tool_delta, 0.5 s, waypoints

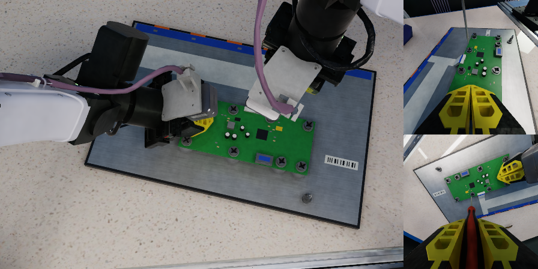R 130 544 301, -2 100 3, -86 -3 51, 18. L 18 667 293, 83 55 7, 3 8 -100, 0. Camera 711, 2 93 37, 100 -2 0

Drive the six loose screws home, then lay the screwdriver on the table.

R501506506500501494482 L475516504496491492500
